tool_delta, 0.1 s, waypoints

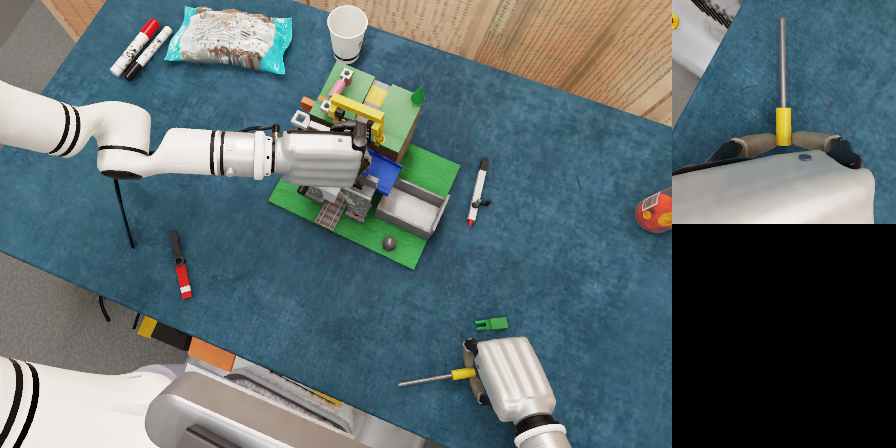R 211 728 -14, -28 96 -5, -15 1 99, 13, tips -4 78 123, -2 116 129, -9 86 77, -27 86 72, -46 90 69. L 21 598 323, 38 53 75, 90 -3 -44, 10, tips -2 78 132, 0 114 138, 10 86 85, 28 87 81, 46 93 78. Camera 767, 0 95 30, 100 0 0

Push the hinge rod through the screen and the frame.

R504560422494501519487m500500500 L500500499500500502490t500500500i500500500l500500500
